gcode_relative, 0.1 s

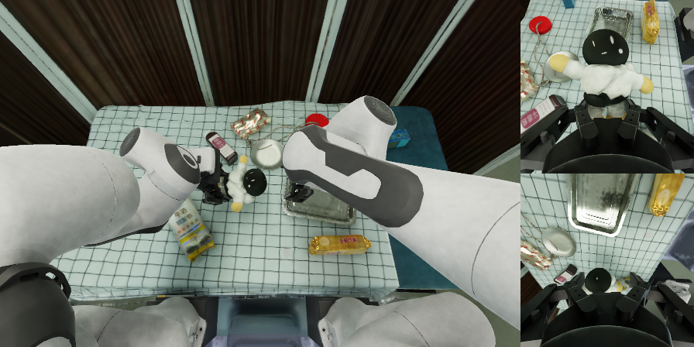R 357 -67 210, -1 41 -91, -100 -6 -1, 85. L 373 108 129, 4 -48 -87, -100 -6 -1, 61. Camera 80 0 865, 42 0 -91, 0 -100 -1

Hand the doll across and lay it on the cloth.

T1 G91 G1 X-0.6 Y-8.2 Z1.9 A-0.2 B0.2 C-0.1 S84.6
T2 G91 G1 X0.0 Y8.7 Z-0.3 A0.0 B0.0 C0.0 S21.4
